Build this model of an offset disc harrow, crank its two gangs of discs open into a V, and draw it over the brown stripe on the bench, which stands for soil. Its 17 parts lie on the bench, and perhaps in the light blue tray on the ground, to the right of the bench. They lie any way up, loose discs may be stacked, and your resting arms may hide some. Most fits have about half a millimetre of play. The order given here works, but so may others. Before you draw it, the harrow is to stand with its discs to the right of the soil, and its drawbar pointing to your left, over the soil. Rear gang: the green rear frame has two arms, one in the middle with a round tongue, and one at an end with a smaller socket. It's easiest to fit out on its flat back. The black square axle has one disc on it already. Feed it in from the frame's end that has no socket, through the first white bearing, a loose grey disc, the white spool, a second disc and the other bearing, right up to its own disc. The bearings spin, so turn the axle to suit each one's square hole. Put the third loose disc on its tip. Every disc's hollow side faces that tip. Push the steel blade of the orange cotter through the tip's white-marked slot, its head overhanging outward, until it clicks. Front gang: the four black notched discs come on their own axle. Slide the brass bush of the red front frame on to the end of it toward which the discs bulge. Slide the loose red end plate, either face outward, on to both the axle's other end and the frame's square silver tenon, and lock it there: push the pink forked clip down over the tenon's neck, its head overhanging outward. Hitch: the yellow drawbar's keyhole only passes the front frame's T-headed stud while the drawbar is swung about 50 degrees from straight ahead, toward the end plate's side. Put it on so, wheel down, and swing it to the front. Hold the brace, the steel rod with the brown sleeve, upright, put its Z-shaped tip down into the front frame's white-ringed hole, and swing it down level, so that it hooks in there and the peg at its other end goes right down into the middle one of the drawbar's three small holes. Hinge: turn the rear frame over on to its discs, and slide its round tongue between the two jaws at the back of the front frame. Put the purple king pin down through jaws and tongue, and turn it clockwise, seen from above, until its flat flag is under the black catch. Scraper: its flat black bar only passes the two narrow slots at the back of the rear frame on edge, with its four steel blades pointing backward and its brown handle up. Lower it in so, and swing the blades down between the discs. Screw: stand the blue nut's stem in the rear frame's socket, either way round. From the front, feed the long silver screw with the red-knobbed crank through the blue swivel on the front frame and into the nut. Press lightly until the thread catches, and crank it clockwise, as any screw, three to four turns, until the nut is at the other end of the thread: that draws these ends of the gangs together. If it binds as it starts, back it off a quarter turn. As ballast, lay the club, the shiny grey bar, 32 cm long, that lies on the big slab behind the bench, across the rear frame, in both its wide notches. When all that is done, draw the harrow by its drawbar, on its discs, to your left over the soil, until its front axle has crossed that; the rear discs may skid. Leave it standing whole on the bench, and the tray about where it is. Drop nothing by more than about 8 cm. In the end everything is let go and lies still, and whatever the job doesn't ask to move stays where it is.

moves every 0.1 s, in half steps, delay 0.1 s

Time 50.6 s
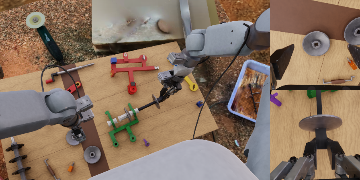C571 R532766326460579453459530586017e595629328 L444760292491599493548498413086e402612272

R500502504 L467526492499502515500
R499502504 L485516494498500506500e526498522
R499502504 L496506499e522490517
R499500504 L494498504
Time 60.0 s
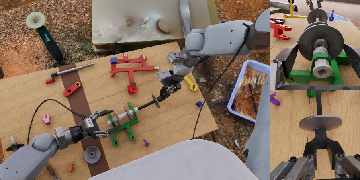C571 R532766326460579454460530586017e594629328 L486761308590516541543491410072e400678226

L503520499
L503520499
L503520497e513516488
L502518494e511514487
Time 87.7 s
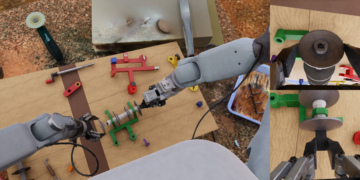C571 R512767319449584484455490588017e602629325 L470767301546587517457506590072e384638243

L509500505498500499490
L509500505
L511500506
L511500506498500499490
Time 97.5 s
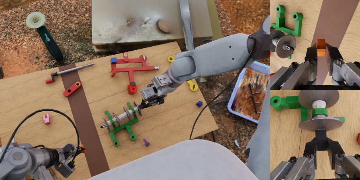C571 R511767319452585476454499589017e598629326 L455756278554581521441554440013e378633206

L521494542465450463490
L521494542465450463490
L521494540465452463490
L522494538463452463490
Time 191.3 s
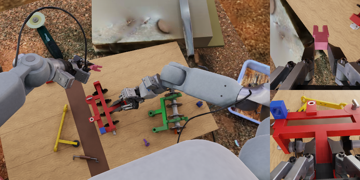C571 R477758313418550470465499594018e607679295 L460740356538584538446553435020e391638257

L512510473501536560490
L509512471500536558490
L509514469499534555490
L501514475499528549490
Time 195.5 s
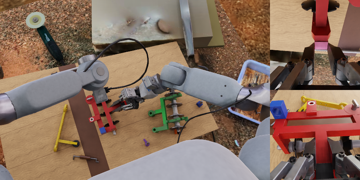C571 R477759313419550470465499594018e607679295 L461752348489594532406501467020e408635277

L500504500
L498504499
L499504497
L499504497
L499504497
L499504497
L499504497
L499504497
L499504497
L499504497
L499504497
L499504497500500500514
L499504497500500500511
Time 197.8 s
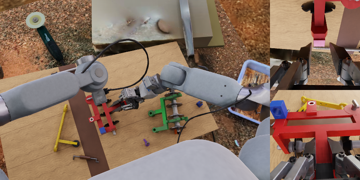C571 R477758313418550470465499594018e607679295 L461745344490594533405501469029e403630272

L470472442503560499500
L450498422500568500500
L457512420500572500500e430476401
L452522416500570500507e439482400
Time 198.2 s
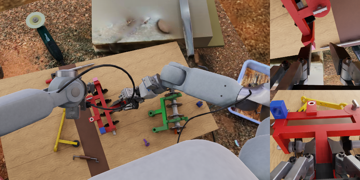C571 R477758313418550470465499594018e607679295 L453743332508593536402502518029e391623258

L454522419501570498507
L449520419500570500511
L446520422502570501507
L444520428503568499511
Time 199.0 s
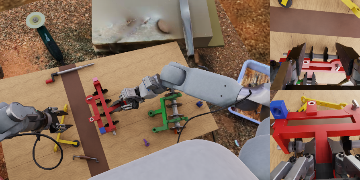C571 R477758313418550470465499594018e607679295 L436751301540591513469500595052e381613237

L442528438502564501500e500506504
L451540449503554503500e504516517
L462552460502542501500
L476546472500528500500
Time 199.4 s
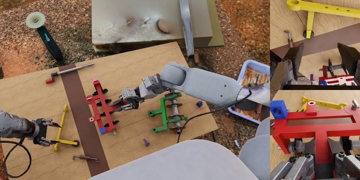C571 R477758313418550470465499594018e607679295 L428759289542591497510499599056e381614239

L478536483499518502500
L489516494502508501500e510498525
L495506502e506492517
L497500503
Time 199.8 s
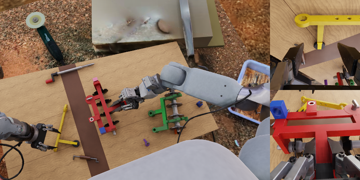C571 R477758313418550470465499594018e607679295 L425763286541591494518499598056e383616244

L502498507
L502498507
L500498506
L500498506
L500498506
L500498506
L500498506
L500498506
hold
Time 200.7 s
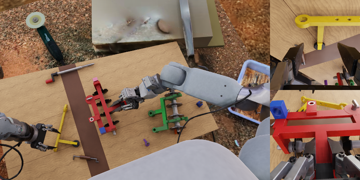C571 R477758313418550470465499594018e607679295 L425763286541591494518498598056e383616244

hold
hold
hold
L506520500500500500478
L511538498500500500478
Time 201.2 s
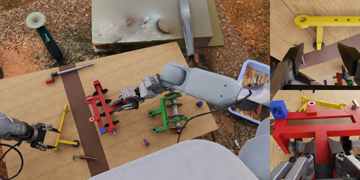C571 R477758313418550470465499594018e607679295 L425764287541591495518498598053e383616245

L509532493497500501484
L506528496497500501488e516508536
L508526501500500500491e521506542
L504528491497502501494
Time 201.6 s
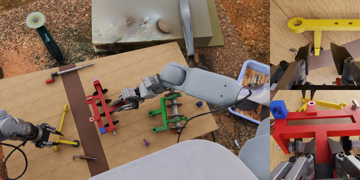C571 R477758313418550470465499594018e607679295 L428770288541591495518498598028e386619250

L500522487
L505516493
L506516496
L507516498e515502527
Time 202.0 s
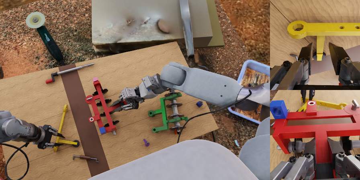C571 R477758313418550470465499594018e607679295 L429774286541591493518499598027e388621255

L507516498e517500530
L500510494
L498508493
L502508494
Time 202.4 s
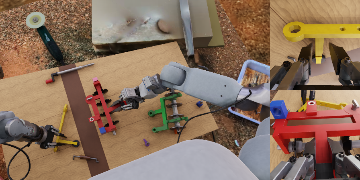C571 R477758313418550470465499594018e607679295 L429775287541591494518499598027e390622258

L502508494500500500473
L501504496500500500473e507498511
L500502496500500500483e507496511
L500502496498500499489
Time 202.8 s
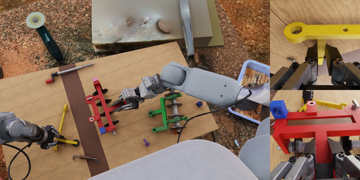C571 R477758313418550470465499594018e607679295 L430776287541591494518498598012e390622259

L500502496498500499489
L500502496499500502489
L500502494
L500502494
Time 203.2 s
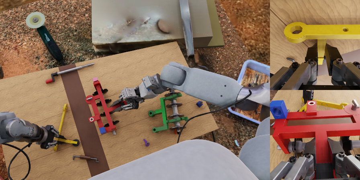C571 R477758313418550470465499594018e607679295 L430776287541591494517498598012e391621259

L500502494
L500502494
L500502494
L500502494
L500502494
L500502494
L500502494
L500502494
L500502494
L500502494
L500502494
L500480494
L500458494499498497490
L501428509503488493490
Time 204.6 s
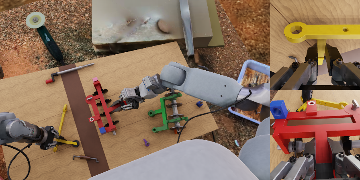C571 R477758313418550470465499594018e607679295 L429773286541591494517499599012e389618256

L503410516505480487490
L503386520508470479490
L504370525512462474490
L503392533509450469490
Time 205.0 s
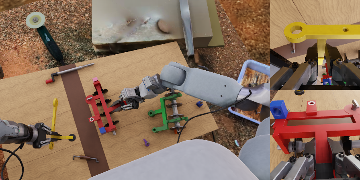C571 R477758313418550470465499594018e607679295 L429751290552585508495493600012e383609241

L506422536507442464490
L500460534505438463490e475538397
L498482533505438463490e480552409
L500494534501438464490
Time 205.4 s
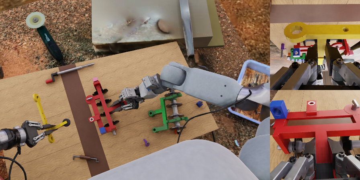C571 R477758313418550470465499594018e607679295 L429741297562571534456495590012e378609223

L501496537499436463490
L502496535496438464490
L504498529492440463490e497540463
L504496534491440462490e499538468
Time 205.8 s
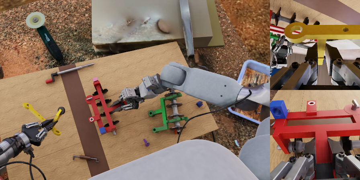C571 R477758313418550470465499594018e607679295 L428741304556557561421513560012e377618214

L503498533488440463490
L504496534484442462490
L507494533483444460490
L507496533481446459490
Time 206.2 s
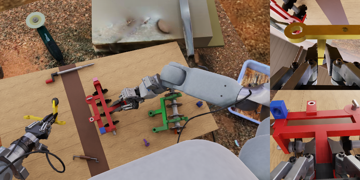C571 R477758313418550470465499594018e607679295 L427741311537551578411544513012e377624211

L508496535479446460490e502524494
L508494537477448459490e502522494
L508490537478450456490
L506492536478452456490
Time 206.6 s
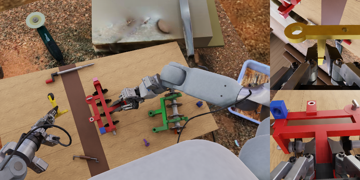C571 R477758313418550470465499594018e607679295 L427742317521557579432567470012e377627211

L507492539476454455490
L506492541477456453490
L504490542478456451490
L500492540477458449490
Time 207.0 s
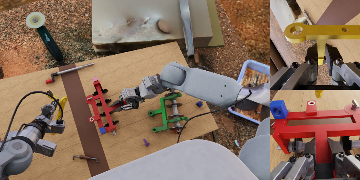C571 R477758313418550470465499594018e607679295 L429742323516566574474575439012e377629214

L495492543478458449490
L490492545478460449490e502520505
L493494542480462445490e502522505
L490494545484460445490
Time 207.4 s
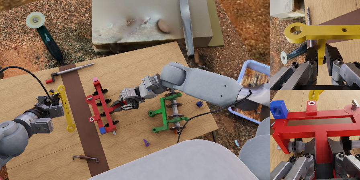C571 R477758313418550470465499594018e607679295 L430741330524570567523563426012e377632216

L488498543486462446490
L488502543487464444490
L485504541487464444490
L485524541491466445490
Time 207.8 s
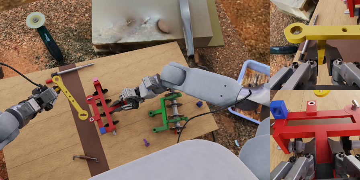C571 R477758313418550470465499594018e607679295 L430741338535565567564535432012e379637219

L485542539495466445490
L485564529496470454490e520570520
L483574523499476463490e525576518
L485560518499482474490
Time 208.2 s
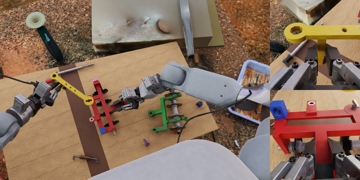C571 R477758313418550470465499594018e607679295 L430748344542554573583510444012e381646223

L482548513500486483490
L485520511501492492490
L492508505
L492496505
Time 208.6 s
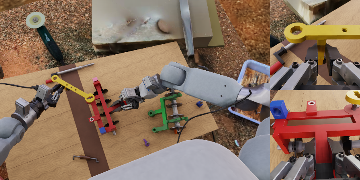C571 R477758313418550470465499594018e607679295 L429756345543550576587500450012e384654226

L495496507
L495496507
L493496506
L495496507
L495496507
L495496507
L495496507
L495496507
L497496503
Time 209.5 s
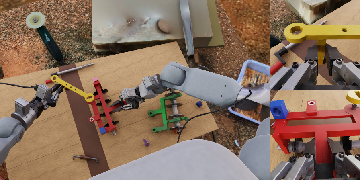C571 R477758313418550470465499594018e607679295 L429756346543549576587500451012e384654226

L497498503
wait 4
L498502499
L499508497
L499510497
L501514496499502502490
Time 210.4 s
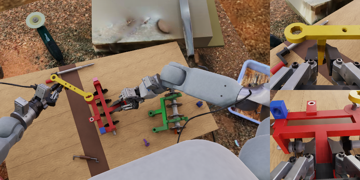C571 R477758313418550470465499594018e607679295 L428756346542549576587501451012e385654226

L501514496
L502516494
L502514490
L502510488
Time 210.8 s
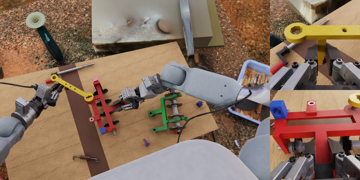C571 R477758313419550470465499594018e607679295 L428758347542549576587502451012e385655227

L503510493
L502512494
L502512494
L501512492
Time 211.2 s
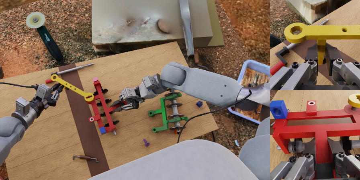C571 R477758313419550470465499594018e607679295 L428758347543549576587502450012e385656227

L500516489
L500518489
L500522489
L499522491
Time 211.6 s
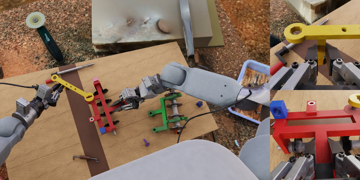C571 R477758313419550470465499594018e607679295 L428759347543549576587502450012e386656228

L500520489
L498516489
L498514489
L498512489
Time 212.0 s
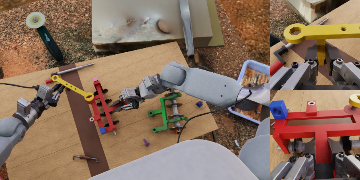C571 R477758313419550470465499594018e607679295 L428760347543549576587501450012e386657229

L499512491
L499512491
L498512489
L498512489
L499512491
L499512491
L498512489
L498512489
L499512491
L502514494497508501490
L506514500497516501490
L497512490497504501490
L487512478497488501490
L487514465497480501490
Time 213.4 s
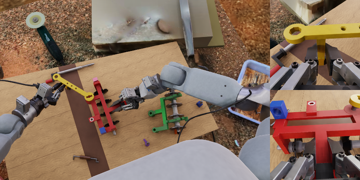C571 R477758313419550470465499594018e607679295 L428760347544548576586501449012e386657229

L496514464497484501490
L502514471496490500490
L508512484496502500490
L511512493496508500490
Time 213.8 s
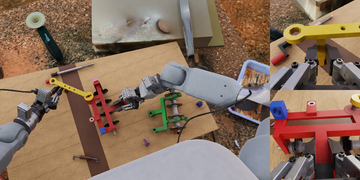C571 R477758313419550470465499594018e607679295 L427760344538549579590501456012e385656225

L506512502497510501490
L504510506499510502490
L503508503499506502490
L500508500
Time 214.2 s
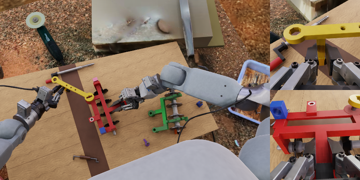C571 R477758313418550470465499594018e607679295 L428760346542549576587501451012e386657227

L500508496
L500508494
L500508494
L500508494
L500508494
L500508494
L500508494
L500508494
L500506496
L501506496
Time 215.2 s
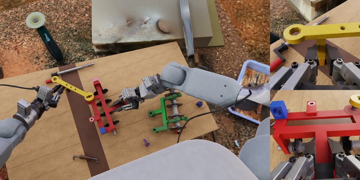C571 R477758313419550470465499594018e607679295 L428761346542549576587501451013e386657228

L501504498
L501504498
L501502498
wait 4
L501492498504502501490
L501482498509502504490
L501474498511502504490
L501472498511502504490
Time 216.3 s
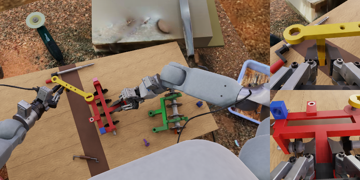C571 R477758313419550470465499594018e607679295 L428759346541548578586506450013e386656227

L502480501507502503490
L503486503
L503490503
L503492503
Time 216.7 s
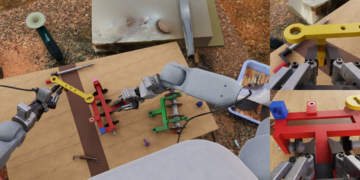C571 R477758313419550470465499594018e607679295 L428757345541546579586509450012e385655225

L503492503
L503492503
L503492503
L503492503
L503492503
L503494503
L503494503
L503496503
L501496503
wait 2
L502504501500500494490
L502510501498502489490
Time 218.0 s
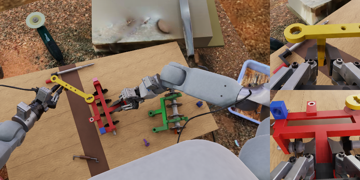C571 R477758313418550470465499594018e607679295 L429756346543545578586507449012e385656226

L493518502496500492490
L487514506
L491508501
L493508495
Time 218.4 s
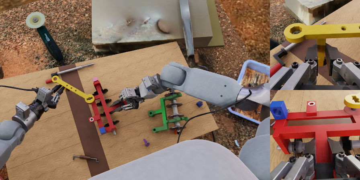C571 R477758313418550470465499594018e607679295 L429758346545544578585503448012e386658227

L494508500
L493510506
L493510502
L491510496
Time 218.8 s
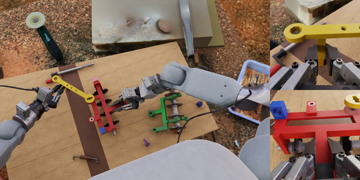C571 R477758313418550470465499594018e607679295 L429758346546543578585503448012e387658227

L491514495
L491516495
L493520495
L497518497
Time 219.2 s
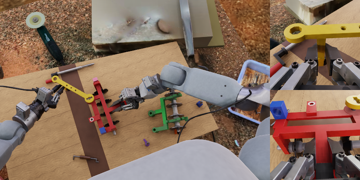C571 R477758313419550470465499594018e607679295 L428760346545544578586503449012e387659228

L499512497
L499508497
L499506497
L499506497
